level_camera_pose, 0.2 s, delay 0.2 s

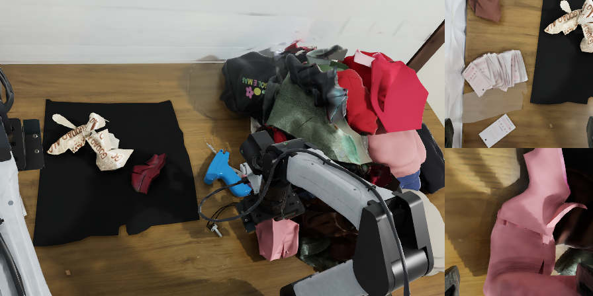R 333 806 418, 26 97 -1, 90 -23 37, 87. L -185 559 341, -14 87 47, 95 -1 30, 98. Camera 872, 22 78 58, 96 -27 0
R583702355526597499590477537087 L454640335486587547595499530098

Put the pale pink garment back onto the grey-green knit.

R584708358523597503590477538088
